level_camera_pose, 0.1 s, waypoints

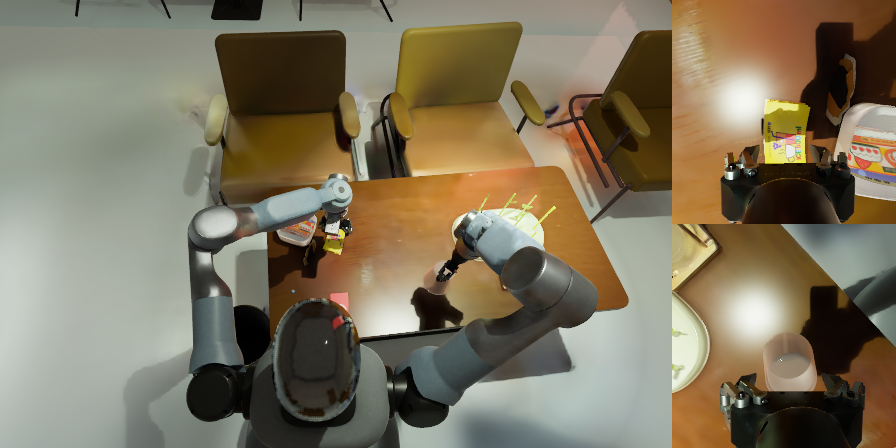R 372 1134 482, -7 100 6, -63 0 -77, 89. L 24 1196 642, 2 99 12, -99 0 16, 69. Camera 1231, 2 87 50, 100 -2 0
R593783370493600506437500423089 L506799411502599512401500516069

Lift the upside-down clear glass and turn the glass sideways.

R593786370492599507436501423088 L506799411502599512401500515070
